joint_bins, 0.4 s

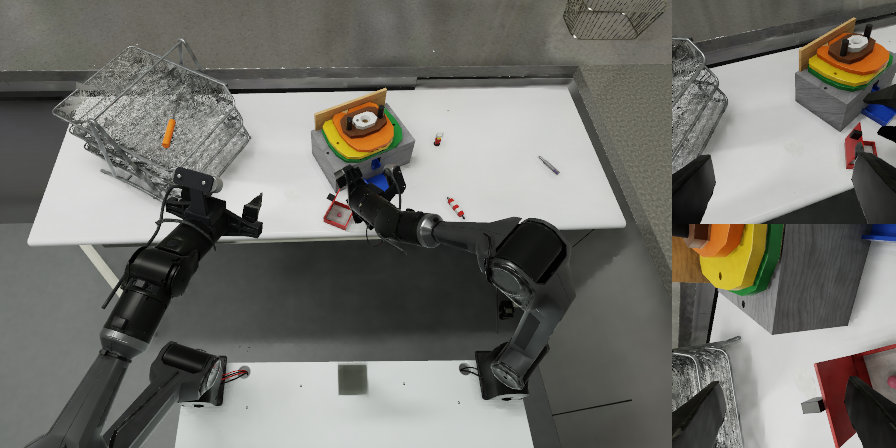R joints 45 104 -56 53 -18 40, 382 1 120, 75 39 -54, -41 -37 -84, 70. L joints -18 45 -41 0 29 0, 252 207 293, 84 -27 -46, -32 -95 -2, 83. Camera -141 47 895, 49 -2 -87, -3 -100 1

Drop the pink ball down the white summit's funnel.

119 123 125 121 155 73 147 128 128 128 128 128 128 214
